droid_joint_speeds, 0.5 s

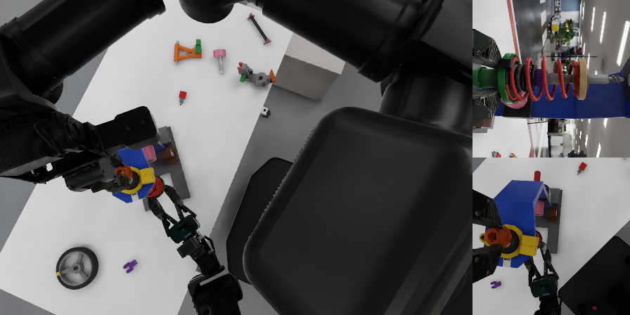R joints -98 -9 94 -69 4 -73 82, 402 34 379, 0 -1 -100, -70 72 -1, 22. L joints -7 21 -62 -49 22 -57 14, 397 48 115, 86 -51 1, -51 -86 0, 26. Camera 161 16 958, 7 -16 -98, -93 -38 0

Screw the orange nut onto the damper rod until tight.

[-0.02, 0.06, 0.02, 0.06, -0.02, -0.02, 0.01, 1.00, 0.00, 0.00, 0.00, 0.00, 0.00, 0.00, 0.00, 1.00]
